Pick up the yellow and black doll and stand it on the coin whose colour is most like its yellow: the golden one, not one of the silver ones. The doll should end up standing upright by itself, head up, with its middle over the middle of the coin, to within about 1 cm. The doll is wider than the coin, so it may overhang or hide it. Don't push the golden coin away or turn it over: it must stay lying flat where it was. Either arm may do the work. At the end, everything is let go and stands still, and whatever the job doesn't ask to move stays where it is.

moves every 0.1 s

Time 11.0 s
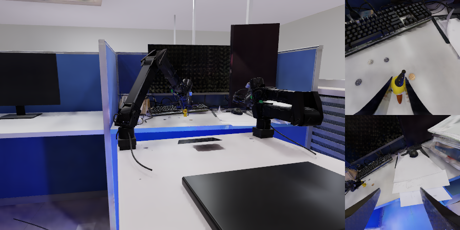C511 R597546550494533594594533495085 L517561592506565576599508486026

L519503506
L516505505
L511505504
L504504502
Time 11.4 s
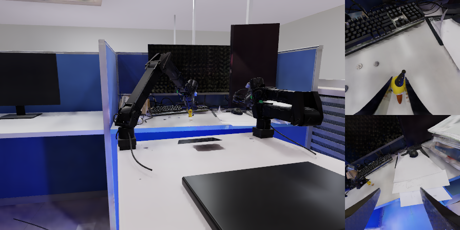C511 R597546550494533594594533495085 L524563595507565575599508485026

L501506501
L501507502
L502507502
L501505501
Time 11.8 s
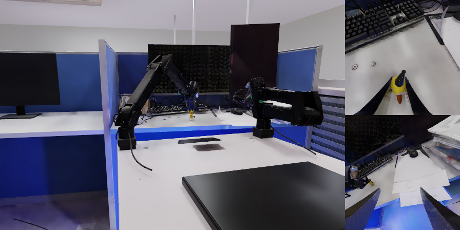C511 R597546550494533594594533495085 L526565595506566575599508485026

L499505500
L497506500
L497506500
L497505501
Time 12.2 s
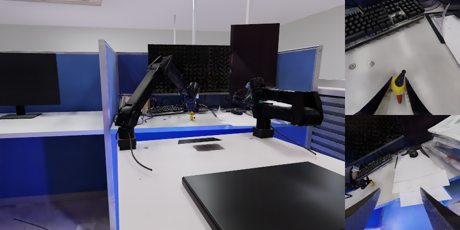C511 R597546550494533594594533495085 L526566595506566575599508485026

L497504500
L497504500
L497503500
L497502500
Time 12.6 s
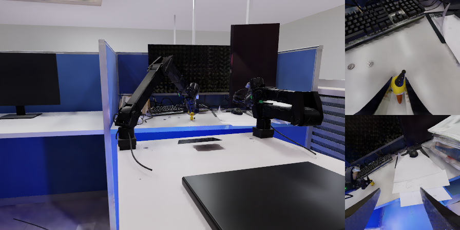C511 R597546550494533594594533495085 L526567595506566575599508485026

L496502499
L496502499
L497502499
L497502499
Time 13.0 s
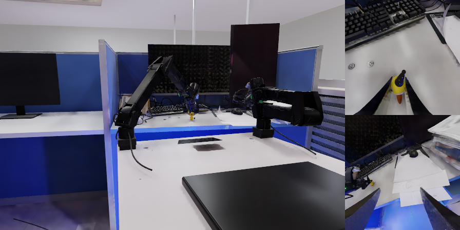C511 R597546550494533594594533495085 L526567596506565576599508486026

L497502499
L498502499
L498502499
L499502499
L499502499
L499501499
L499501499
L499502499
L499501499
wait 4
L500501499499500500540
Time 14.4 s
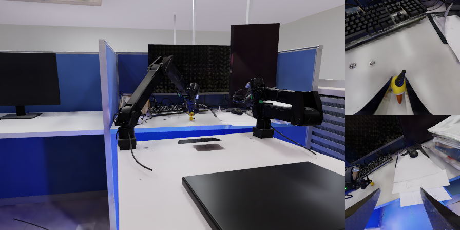C511 R597546550494533594594533495085 L526568595504566575599508487030

L500501500499500500540
L501499501500500499532
L503495504502500498512
L504495504503500498500
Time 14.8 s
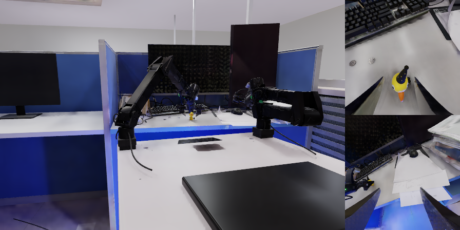C511 R597546550494533594594533495085 L525569595504567574599509487065

L503496504
L502497502
hold
L500493493
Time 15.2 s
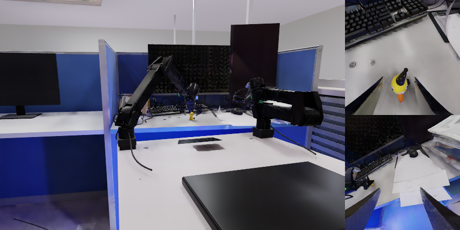C511 R597546550494533594594533495085 L525568595504566575599508487065

L499486485
L497472473
L495461466
L494459462
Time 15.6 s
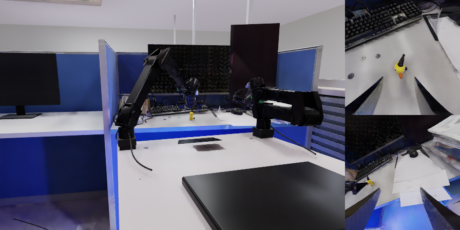C511 R597546550494533594594533495085 L524558584505566575599508486065

L493462461
L493470467
L493475473
L493487485
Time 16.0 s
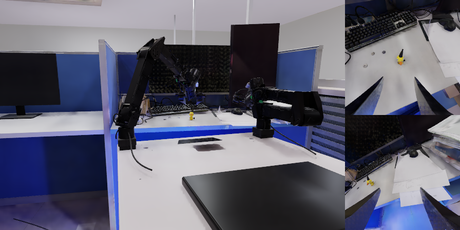C511 R597546550494533594594533495085 L523546573506565576599507486065

L495496493
L496501498
L497500498
L497499499
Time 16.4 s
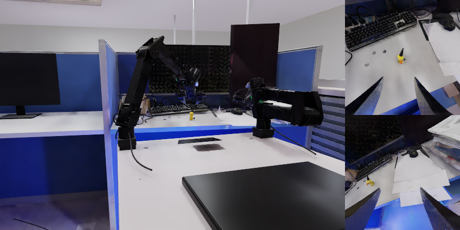C511 R597546550494533594594533495085 L523546572506566575599507486065

L497499499
L498499499
hold
hold
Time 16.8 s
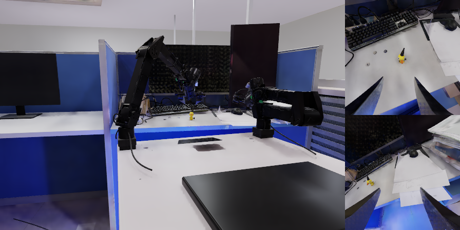C511 R597546550494533594594533495085 L522546572504566575599508487065

hold
hold
hold
hold
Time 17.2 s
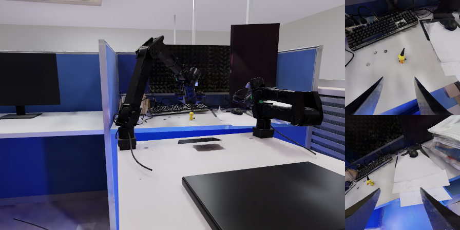C511 R597546550494533594594533495085 L522546572504566575599508487065

hold
hold
hold
hold
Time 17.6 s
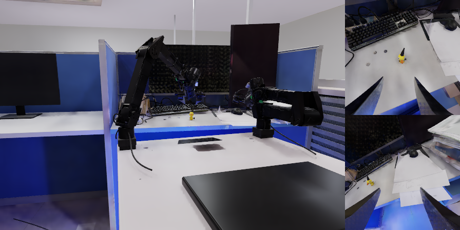C511 R597546550494533594594533495085 L522546572504566575599508487065

hold
hold
hold
hold
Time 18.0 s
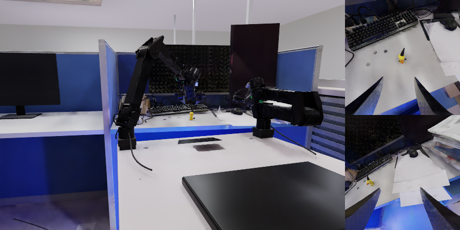C511 R597546550494533594594533495085 L522546572504566575599508487065

done
